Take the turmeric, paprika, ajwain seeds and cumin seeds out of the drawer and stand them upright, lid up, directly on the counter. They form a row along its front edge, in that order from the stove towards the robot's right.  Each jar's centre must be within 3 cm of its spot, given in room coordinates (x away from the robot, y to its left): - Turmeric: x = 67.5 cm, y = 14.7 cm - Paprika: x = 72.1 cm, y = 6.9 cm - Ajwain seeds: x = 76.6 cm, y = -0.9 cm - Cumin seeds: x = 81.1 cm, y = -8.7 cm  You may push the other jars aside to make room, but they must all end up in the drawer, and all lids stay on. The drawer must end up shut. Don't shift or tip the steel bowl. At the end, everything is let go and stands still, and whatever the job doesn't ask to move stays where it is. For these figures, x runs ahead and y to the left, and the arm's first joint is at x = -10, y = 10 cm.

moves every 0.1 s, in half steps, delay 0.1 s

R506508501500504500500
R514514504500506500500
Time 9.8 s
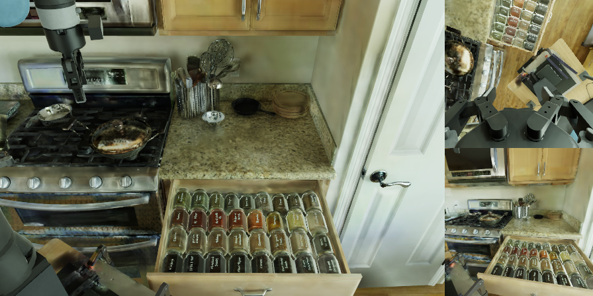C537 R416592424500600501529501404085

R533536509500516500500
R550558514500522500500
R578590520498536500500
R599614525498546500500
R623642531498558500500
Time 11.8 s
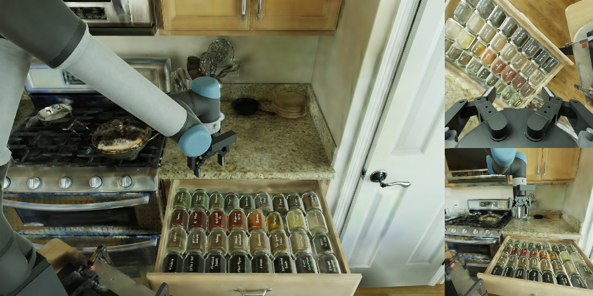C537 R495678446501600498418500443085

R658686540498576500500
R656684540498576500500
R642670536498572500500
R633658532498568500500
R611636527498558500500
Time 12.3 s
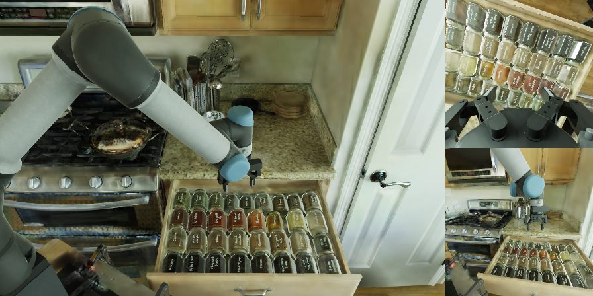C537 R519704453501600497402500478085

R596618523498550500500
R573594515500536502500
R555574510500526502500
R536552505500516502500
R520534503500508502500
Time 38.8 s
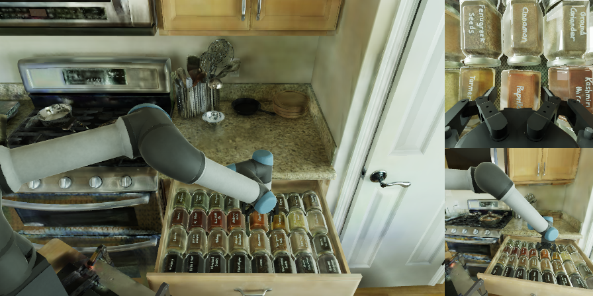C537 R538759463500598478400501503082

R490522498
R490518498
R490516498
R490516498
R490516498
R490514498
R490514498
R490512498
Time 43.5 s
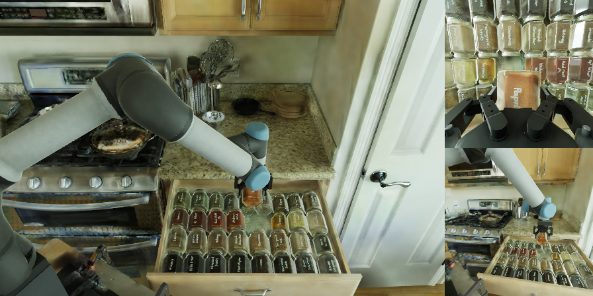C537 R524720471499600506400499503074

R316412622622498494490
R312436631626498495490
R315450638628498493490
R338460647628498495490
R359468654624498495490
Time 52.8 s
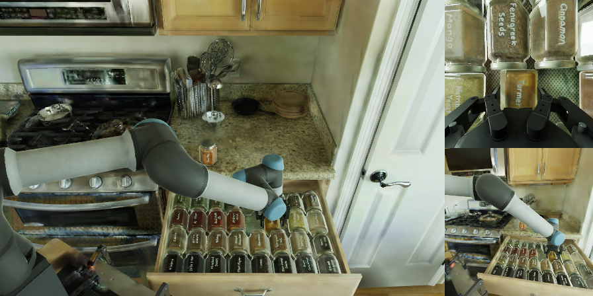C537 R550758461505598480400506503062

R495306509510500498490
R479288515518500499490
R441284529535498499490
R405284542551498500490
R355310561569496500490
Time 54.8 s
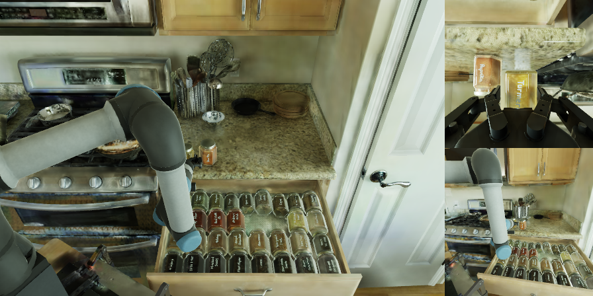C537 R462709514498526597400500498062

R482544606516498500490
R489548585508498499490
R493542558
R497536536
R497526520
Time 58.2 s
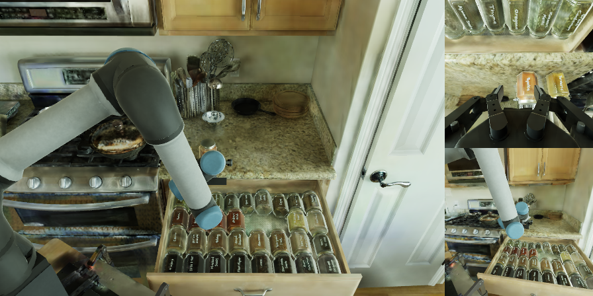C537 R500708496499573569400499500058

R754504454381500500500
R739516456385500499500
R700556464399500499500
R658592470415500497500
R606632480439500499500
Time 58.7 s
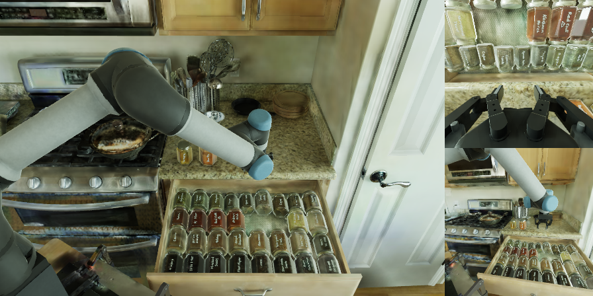C537 R536714490499598518400499502058

R565660486458500498500
R533668493476500498500
R515666496486500500500
R504642499494500501500
R500618500
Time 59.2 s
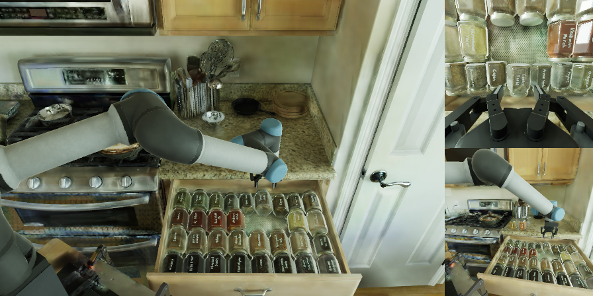C537 R544737488500600501400500502058

R498584502
R498556502
R498532502
R498518502
R498510502
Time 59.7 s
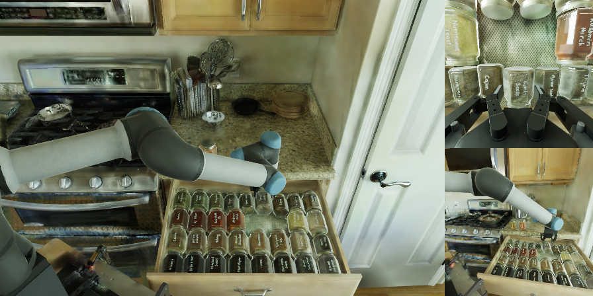C537 R544747488500600500400500502058

R498504502
R498502502
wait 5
R498514502
R498526500
R500540500
R500538500
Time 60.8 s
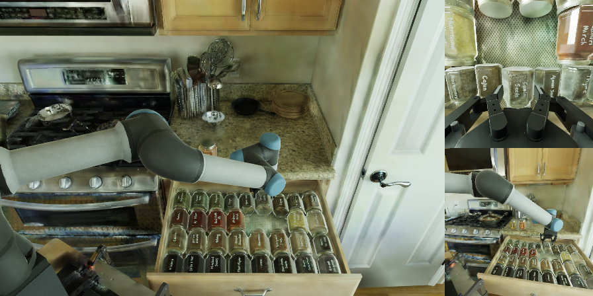C537 R544749488499600500400499502058

R500530500
R500520500
R500514500
R500510500
R502508488
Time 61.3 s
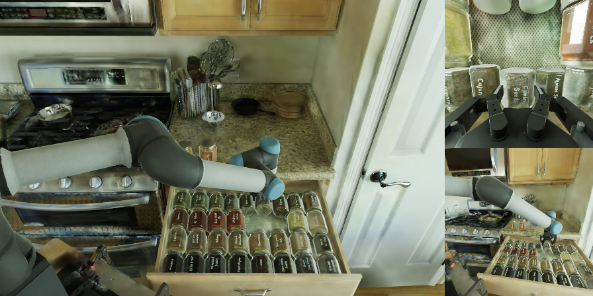C537 R544753488499600500400499502058

R502506476
R501504464
R503500456
R502498450
R503498456
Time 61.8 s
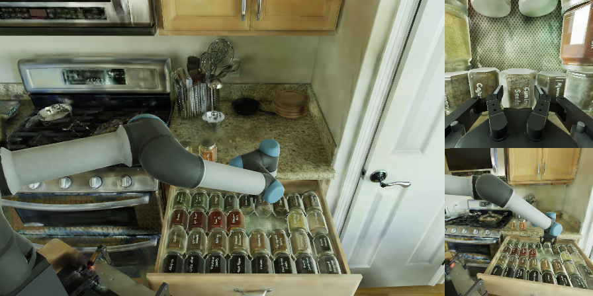C537 R544754485500600501400500502058

R503498454
R504498450
R503498440
R503496438
R503496444
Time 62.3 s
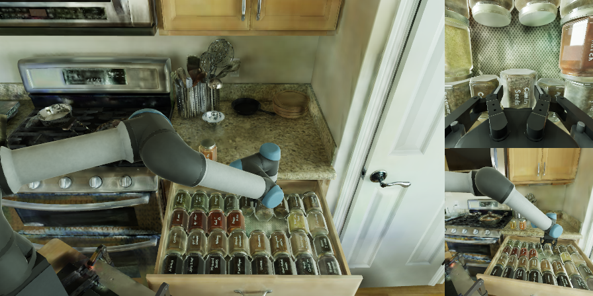C537 R543754479500600501400500502058

R504496448
R503496454
R504496458
R505496466
R505496468
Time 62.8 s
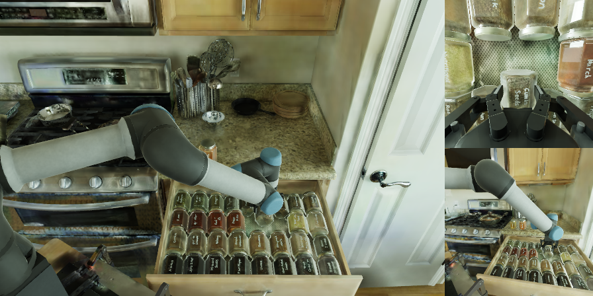C537 R543754473499600500400499502058

R505496464
R505494464
R505494468
R504494472
R504494474
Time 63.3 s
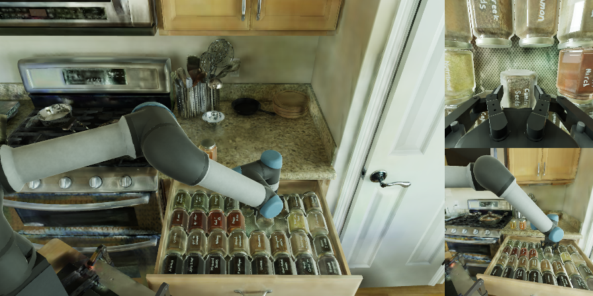C537 R543754469499600500400499502058

R506494477
R505494479
R505494481
R507494483
R506494485
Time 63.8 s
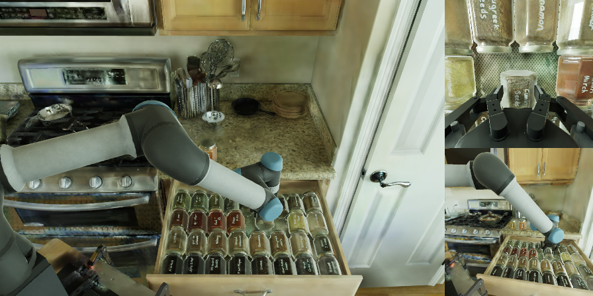C537 R543754467499600500400499502058

R506494487
R506494487
R506494487
R506494487
R506494487
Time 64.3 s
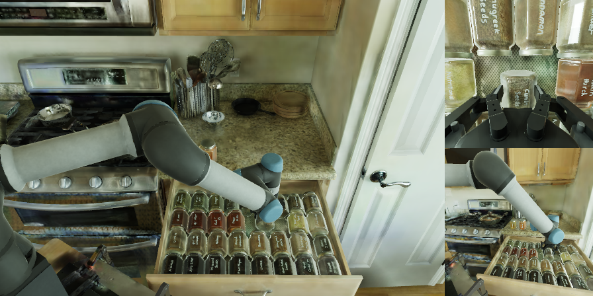C537 R543754465499600500400499502058

R504494486
R504492486
R504492486
R506492487
R506492487
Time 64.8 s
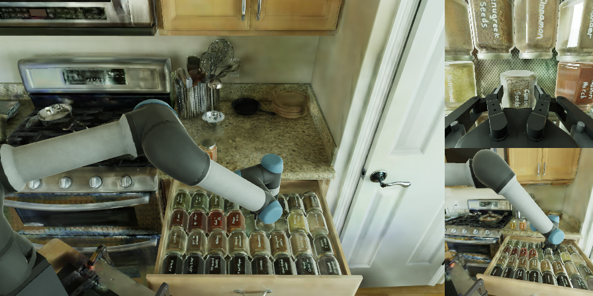C537 R543754464499600500400499502058

R508492489
R507492493
R507494495
R507494495
R500500500
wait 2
R500498500
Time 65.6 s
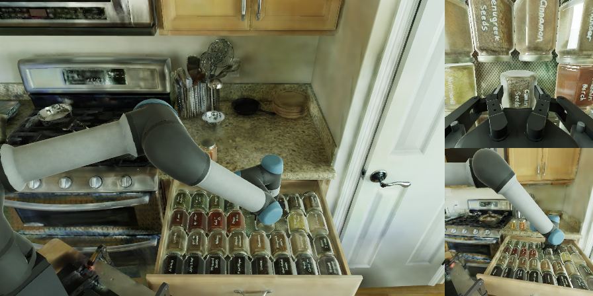C537 R543754463499600500400499502058

hold
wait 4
R500498500498500502527
R500498500498500502527
R499498506492500501527
R500498512484500500527
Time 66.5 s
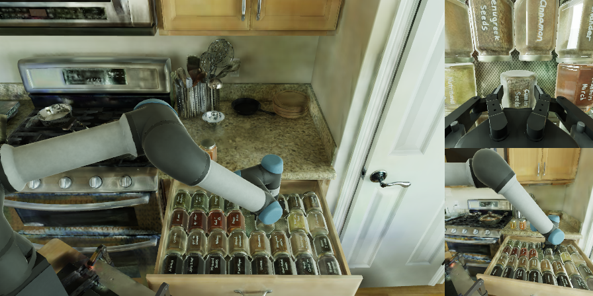C537 R543754463499600500400499502068

R502502516476500500517
R501506520468498499500
R502518516465498501500
R500528512466498499500
R501534506474498500500
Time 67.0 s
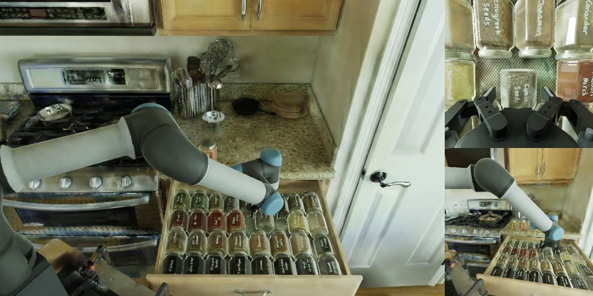C537 R543756466499599485400499502085

R500538502482500499500
R500534500488500500500
R500530500494500499500
R500522500
R500514500
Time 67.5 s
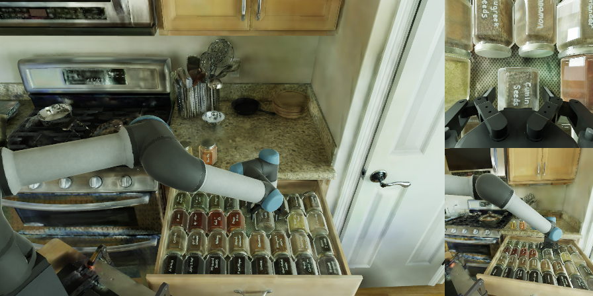C537 R543761466499597478400499501085

R502508500
R502504500
R502502500500500500460
R502500498500500500460
R500498498500500500460
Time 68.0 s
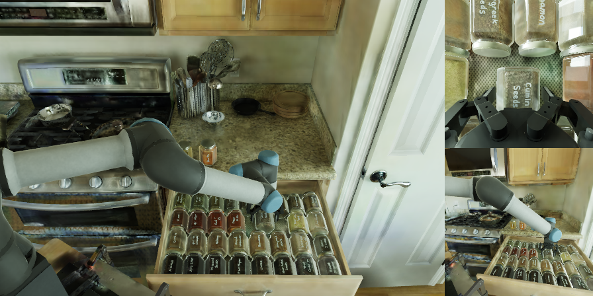C537 R543762466499597477400499501085

R500498498
R500498498500500500460
R500498498500500500460
R500498498500500500460
R502488500500500500460
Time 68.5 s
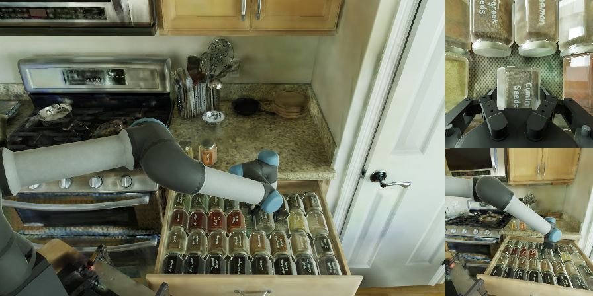C537 R543762466499597477400500501074

R502478500
R502448500
R504416501
R506370501
R508336503
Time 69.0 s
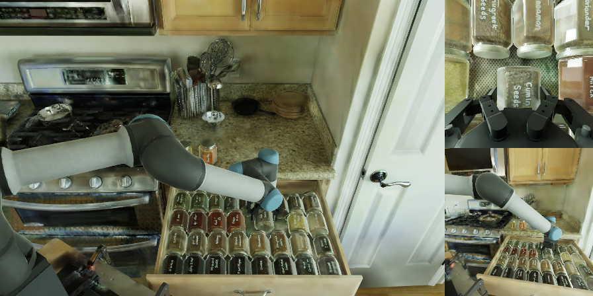C537 R542757466498597477400499501074

R505306509511502496490
R502288516521504495490
R491284535542508490490
R480286552559510487490
R466312574582516482490
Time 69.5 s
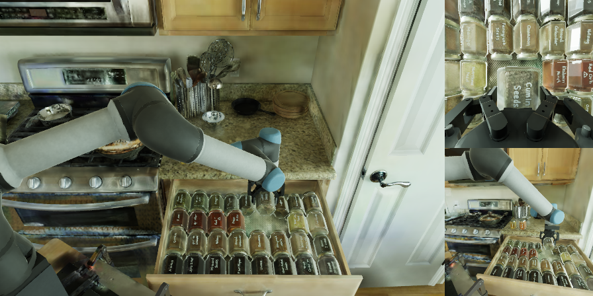C537 R541729469500599487400500503074

R456336592600518479490
R447376605613520477490
R442406613621522474490
R443432621625522475490
R446448627628522473490
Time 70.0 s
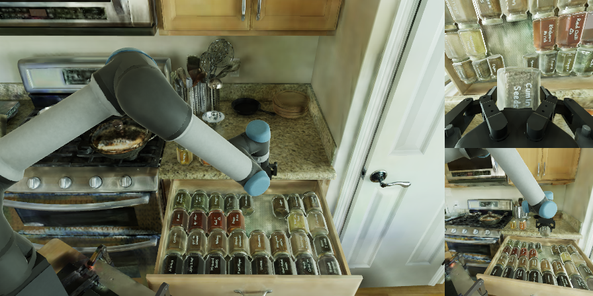C537 R533712484512591540402506516074

R463458636625522475490
R476468644623520476490
R497482649611516478490
R517492654598514481490
R525510643577510484490
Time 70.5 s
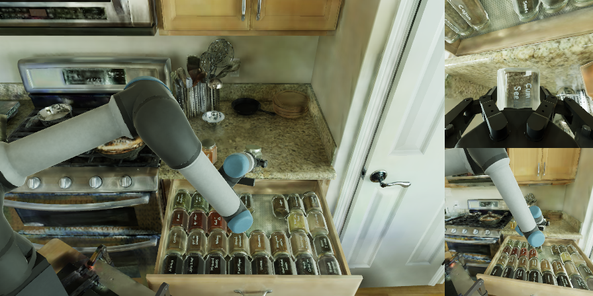C537 R531708507529548583405503532073

R530526634561508487490
R526536609540504492490
R523544588525502494490
R517540561515502496490
R512536540509500497490
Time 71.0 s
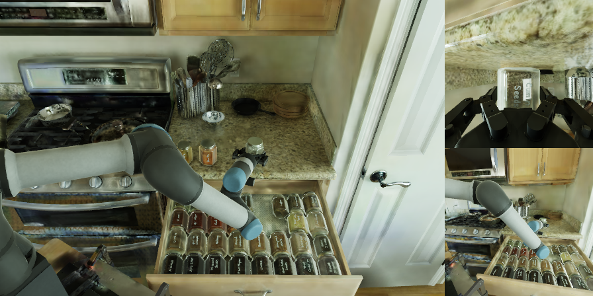C537 R536713524534525591406500535074

R507528521
R504522511
R503514505
R502508502
hold
